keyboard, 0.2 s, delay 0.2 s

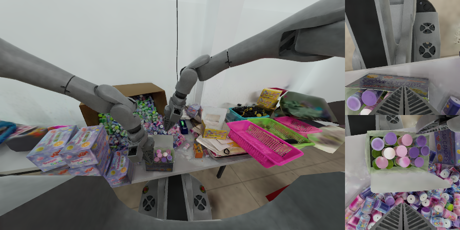R -36 379 476, -31 94 12, -95 -31 0, 0. L -115 489 331, 17 98 6, -99 17 -2, 0. Base. Camera 603, 0 50 86, 100 0 0

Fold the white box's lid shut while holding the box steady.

R> f1 w4
